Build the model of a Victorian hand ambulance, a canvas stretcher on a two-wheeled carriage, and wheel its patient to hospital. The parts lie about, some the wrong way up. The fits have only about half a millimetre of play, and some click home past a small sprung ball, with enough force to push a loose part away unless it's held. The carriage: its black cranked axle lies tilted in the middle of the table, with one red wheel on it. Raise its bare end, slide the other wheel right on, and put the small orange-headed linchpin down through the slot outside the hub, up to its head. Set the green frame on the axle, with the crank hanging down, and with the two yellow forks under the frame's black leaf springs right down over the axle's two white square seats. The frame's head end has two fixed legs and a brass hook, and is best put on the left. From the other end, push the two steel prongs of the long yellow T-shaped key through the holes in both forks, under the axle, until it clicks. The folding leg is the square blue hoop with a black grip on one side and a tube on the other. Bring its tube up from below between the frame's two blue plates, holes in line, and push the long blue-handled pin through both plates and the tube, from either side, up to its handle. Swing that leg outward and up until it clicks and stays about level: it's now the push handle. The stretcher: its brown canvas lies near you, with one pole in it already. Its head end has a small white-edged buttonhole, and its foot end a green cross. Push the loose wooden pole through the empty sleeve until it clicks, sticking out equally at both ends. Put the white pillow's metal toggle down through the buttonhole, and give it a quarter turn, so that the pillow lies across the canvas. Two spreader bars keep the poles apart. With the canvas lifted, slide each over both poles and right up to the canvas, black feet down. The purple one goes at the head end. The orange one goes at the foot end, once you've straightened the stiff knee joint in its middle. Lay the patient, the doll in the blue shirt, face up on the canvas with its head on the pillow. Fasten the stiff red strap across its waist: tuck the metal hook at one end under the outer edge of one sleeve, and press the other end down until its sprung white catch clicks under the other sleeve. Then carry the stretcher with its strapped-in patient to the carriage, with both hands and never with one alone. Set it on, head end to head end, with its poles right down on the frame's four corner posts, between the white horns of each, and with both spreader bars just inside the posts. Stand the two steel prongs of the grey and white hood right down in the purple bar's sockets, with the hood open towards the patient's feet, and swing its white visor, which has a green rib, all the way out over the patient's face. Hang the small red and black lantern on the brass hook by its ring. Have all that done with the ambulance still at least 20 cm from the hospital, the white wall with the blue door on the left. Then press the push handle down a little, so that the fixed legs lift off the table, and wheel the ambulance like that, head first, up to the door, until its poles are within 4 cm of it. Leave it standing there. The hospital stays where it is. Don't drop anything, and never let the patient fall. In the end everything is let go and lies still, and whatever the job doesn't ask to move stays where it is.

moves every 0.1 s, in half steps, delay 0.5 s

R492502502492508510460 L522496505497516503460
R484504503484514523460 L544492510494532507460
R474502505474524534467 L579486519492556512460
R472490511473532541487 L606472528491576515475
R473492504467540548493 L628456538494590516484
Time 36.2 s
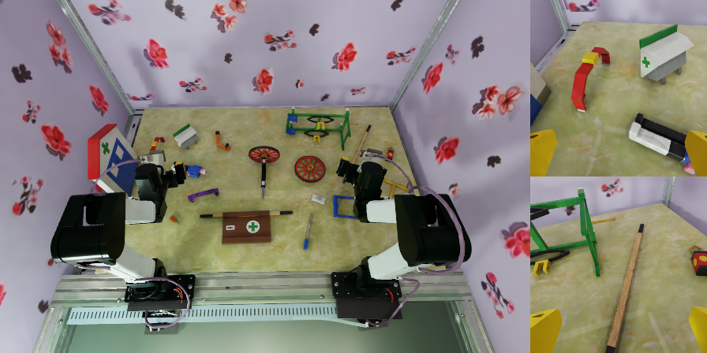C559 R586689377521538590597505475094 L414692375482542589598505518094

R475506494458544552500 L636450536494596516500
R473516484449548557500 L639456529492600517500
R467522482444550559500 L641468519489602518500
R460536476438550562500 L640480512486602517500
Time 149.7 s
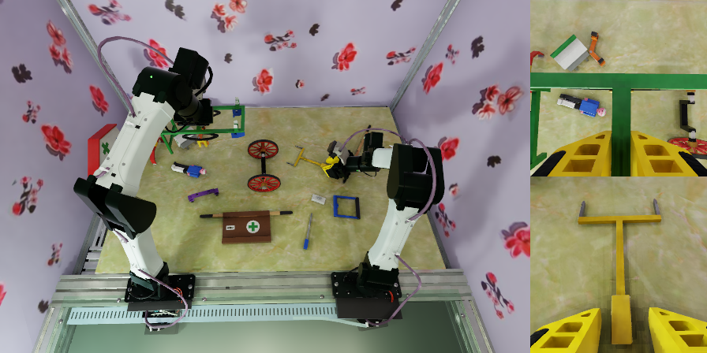C559 R560709385428560535544500590034 L458640380499587548600500502012

R500500500500498500465
R500500500500498500465
R500500500500498500485
R500500500500498500487
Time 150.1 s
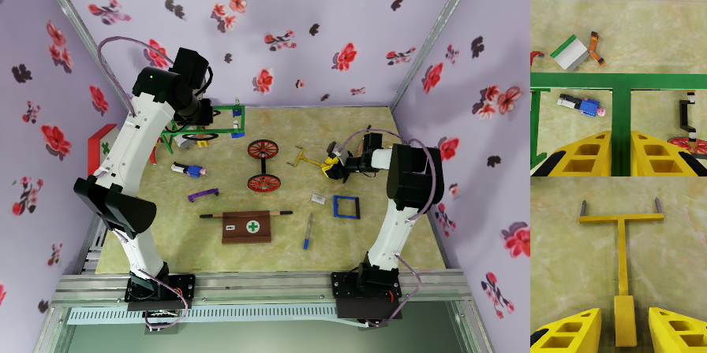C559 R560709385428560535544501590034 L458640380499587548600500502012

R500500500500498500487
R500500500500498500487
hold
hold
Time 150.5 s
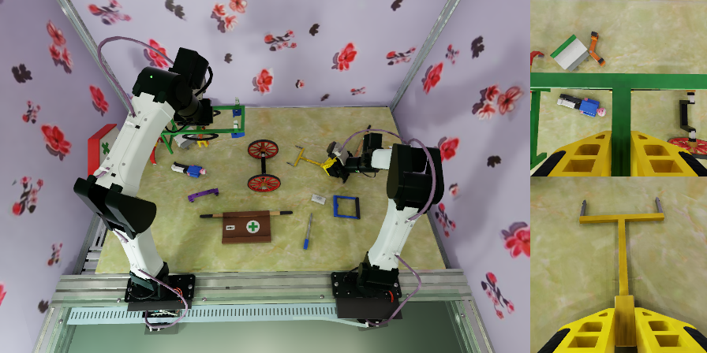C559 R560709385428560535544501590013 L458640380499587548600500502012

hold
hold
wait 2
R502476499 L533514500
R501450497 L566530500
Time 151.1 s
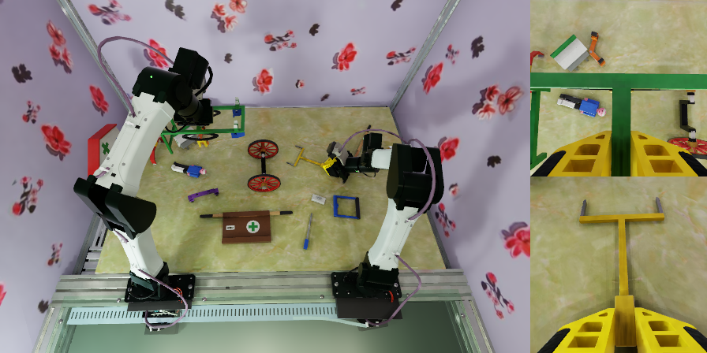C559 R560709385428560535543500590013 L458640380499587548600500502012

R499442494501486502490 L613554501
R499436487503472503490 L641574505501496502490
R497438484508460503490 L653594516502492504490
R489452472505452506490 L652610524498488505490
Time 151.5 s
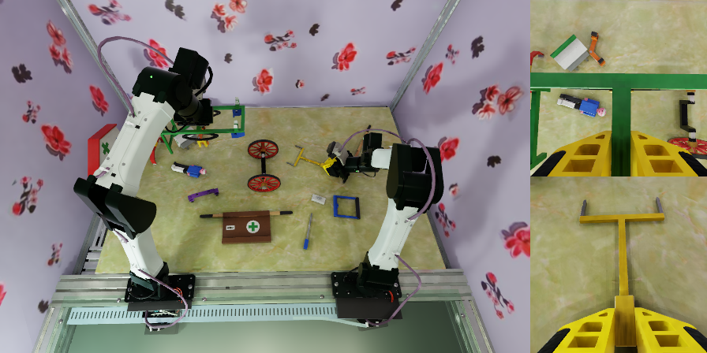C559 R559709385428560534543501590013 L460640380499587548600500502012

R489474457498448510490 L632608529501484506490
R489484448492448510490 L613590530504484505490
R491480447492452512490 L565576527506484504490
R492472449492458512490 L527572525508486503490
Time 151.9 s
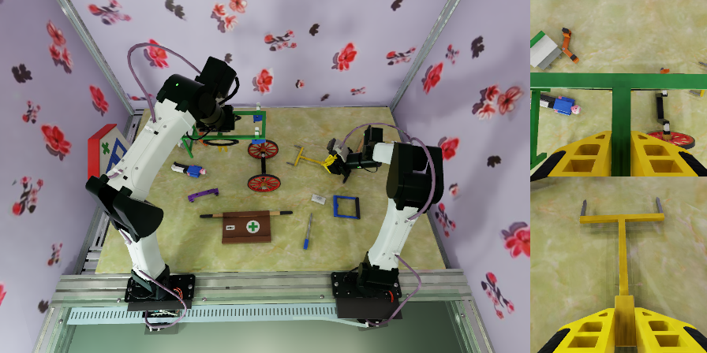C559 R559702386426561528534498594013 L480645376504587549600498497012

R492472455494472511490 L502558523507488506490
R494476463492486510490 L491546519504490509490
R495480469492494510490 L493508519507492506490
R496482482493498508490 L494500520509494505490
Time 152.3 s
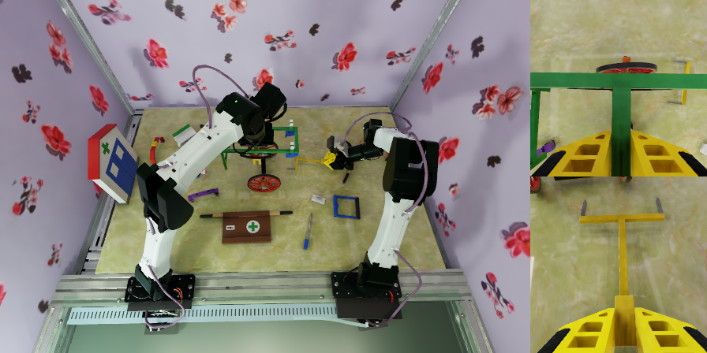C559 R559702384421562506506497600013 L502661376503588547600497498012

R497482488494500507490 L492502517507494506490
R498484490494502507490 L491504515505494506490
R498486492494504507490 L492504512504496505490
R500488496496504506490 L495506509
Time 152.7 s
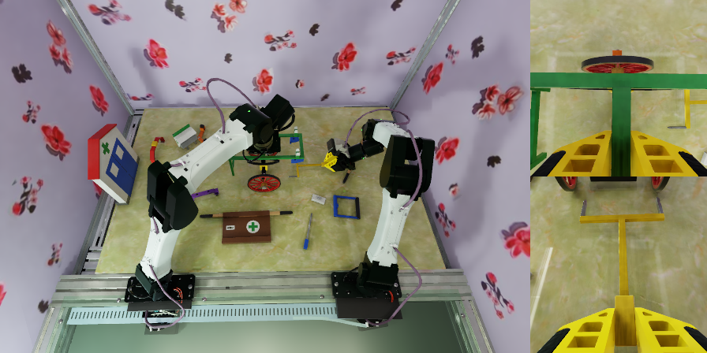C559 R558700381420560498496497600013 L502667377501588547600498500012

R499490498 L497508508
R499494498 L498508505
R499496498 L499510503
L499510503
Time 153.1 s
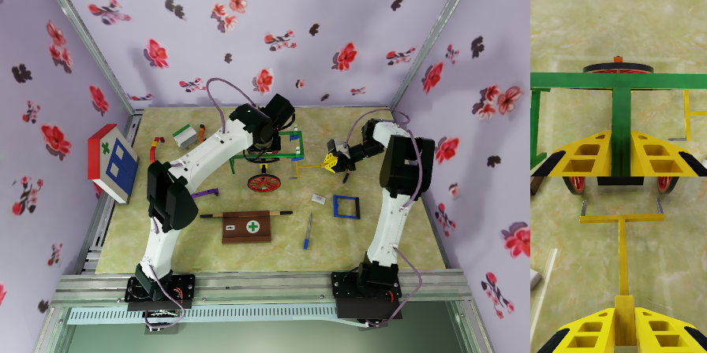C559 R558699379419559497495499600013 L502666378500587549600499502012

L499510503
L500510500
L500508500
L502504499
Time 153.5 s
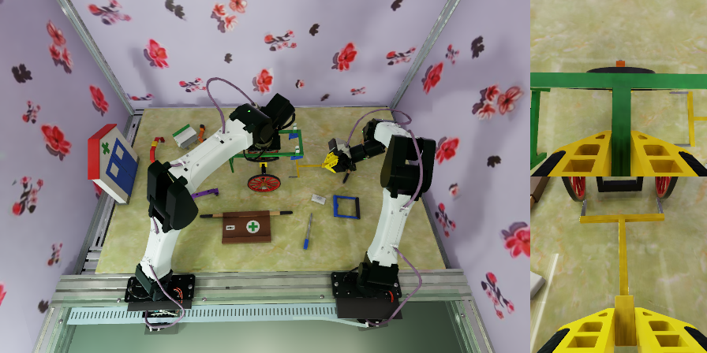C559 R558699379418557497497500600013 L501666379499587550600500503012

hold
hold
hold
R501496502
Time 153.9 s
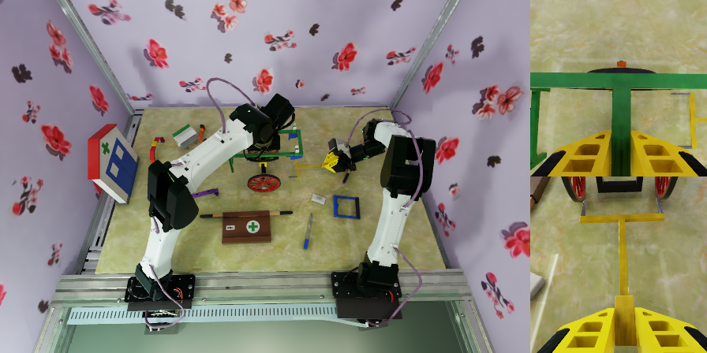C559 R558699379418557497497500600013 L501667379499587550600500503012

R501496502
R501496502
R501496502
R487496501 L502516495
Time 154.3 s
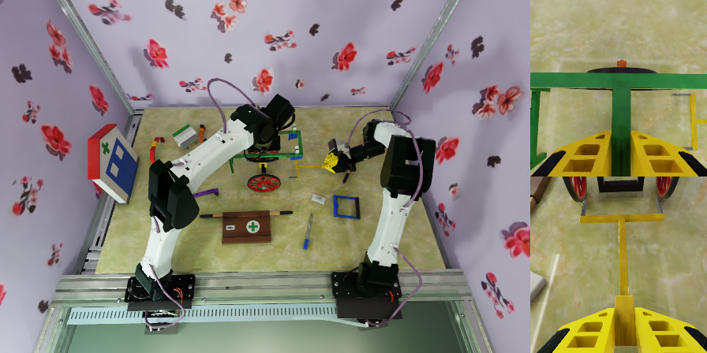C559 R558699379418557497497501600013 L501667379498587550600500503012

R474496501 L503534492499500503490
R461496502 L505546491
R455498508 L502546490
R460498509506498499490 L502528495
R466498511507500501490 L503520497
R473498513507502501490 L503514497
R473498513507502501490 L500516496
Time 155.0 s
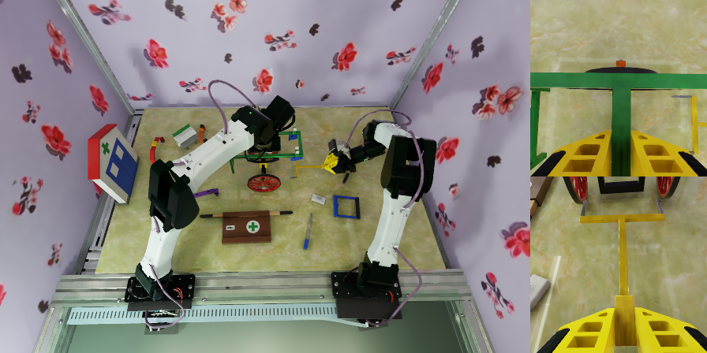C559 R556698377418557497498503600013 L501672379497587548600502503012

R473498513507500501490 L498514492
R480498514510498502490 L498512492
R486498513508498503490 L498512492
R491498513507498501490 L498512492
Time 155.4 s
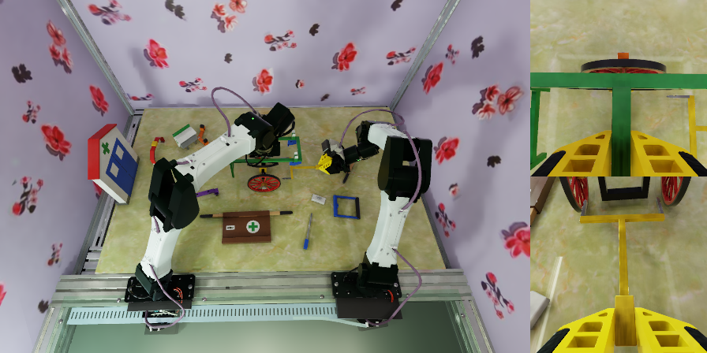C559 R552698377418558496498504600013 L502676379497587548600502503012

R490500511507498501490 L498510492
R492500512507498501490 L498502492
R492500510507498501490 L498496492
R493500510507498501490 L498494492
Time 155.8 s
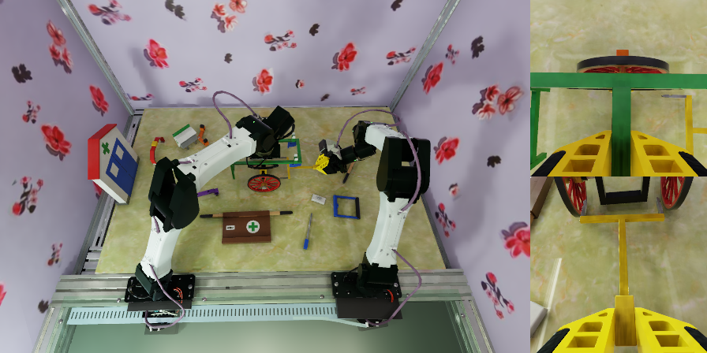C559 R550698377418558497498504600013 L502679379497588548600502503012

R496500506 L498494490
R500500504 L496494491
L498492490
L498488492
